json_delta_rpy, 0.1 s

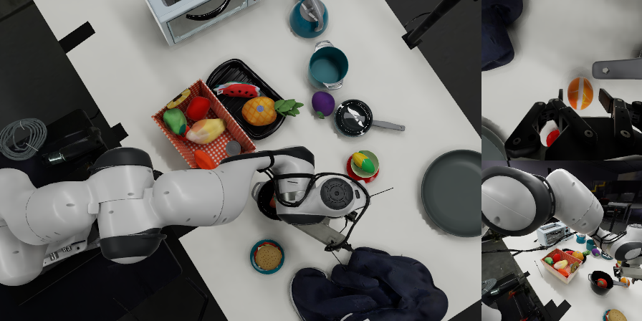R 656 -378 48, 7 -15 -99, -43 89 -16, 62. Camera 440 -251 1375, 6 9 -99, 84 -55 0

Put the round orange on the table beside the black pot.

{"arm": {"position": {"x": 0.2, "y": -0.1, "z": 12.1}}}
